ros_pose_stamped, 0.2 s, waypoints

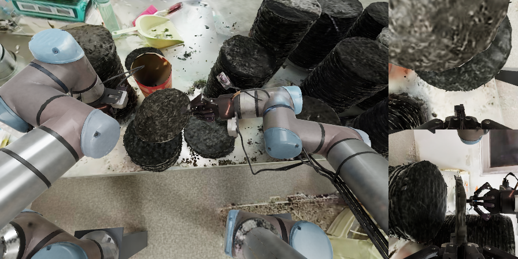R 394 -13 239, 17 91 -37, 7 37 93, 7. L 391 226 187, 0 0 -100, -98 21 0, 0. Camera 82 2 749, 43 -7 -90, -8 -100 4
right_pose: {position: {x: 0.3945, y: -0.0128, z: 0.2392}, orientation: {x: 0.077, y: 0.825, z: 0.558, w: 0.053}}
right_gripper: {position: 0.0069}
left_pose: {position: {x: 0.3911, y: 0.2258, z: 0.1871}, orientation: {x: 0.627, y: -0.779, z: 0.001, w: 0.001}}
left_gripper: {position: 0.0000}

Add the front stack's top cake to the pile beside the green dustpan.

right_pose: {position: {x: 0.4960, y: -0.0163, z: 0.3072}, orientation: {x: 0.075, y: 0.844, z: 0.529, w: 0.054}}
right_gripper: {position: 0.0001}
left_pose: {position: {x: 0.3910, y: 0.2259, z: 0.1873}, orientation: {x: 0.627, y: -0.779, z: 0.002, w: 0.001}}
left_gripper: {position: 0.0002}
